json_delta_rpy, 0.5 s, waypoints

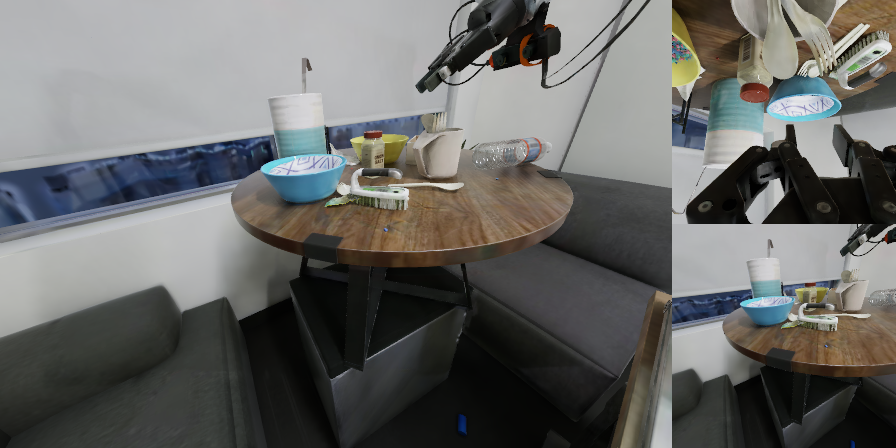R 495 62 190, 39 66 -64, -85 52 1, 39. Camera 184 489 168, 74 -47 -47, -57 -82 -7

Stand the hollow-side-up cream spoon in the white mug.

{"arm": {"position": {"x": 9.2, "y": 48.3, "z": -17.1}, "rotation": {"roll": -22.0, "pitch": 15.8, "yaw": -12.5}, "grip": 0.33}}
